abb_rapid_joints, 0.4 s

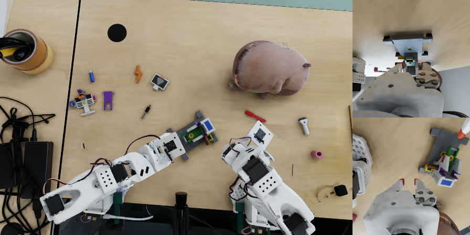R joints -46 -48 33 94 10, 97 -108 86, 13 5 -99, 64 76 12, 19. L joints 57 -59 71 26 93, 108 24 67, 40 -67 -62, 86 50 1, 30. Camera 101 17 669, 12 1 -99, 7 -100 0
T_ROB_R: MoveAbsJ [-46.3,-48.4,32.5,94.4,9.8], vmax, fine, tool0;
T_ROB_R: g_MoveTo 18.7;
T_ROB_L: MoveAbsJ [56.7,-59.4,70.9,25.7,92.5], vmax, fine, tool0;
T_ROB_L: g_MoveTo 30.4;

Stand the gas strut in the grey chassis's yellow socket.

T_ROB_R: g_MoveTo 18.4;
T_ROB_L: MoveAbsJ [34.4,-15.1,27.8,58.2,91.3], vmax, fine, tool0;
T_ROB_L: g_MoveTo 24.5;
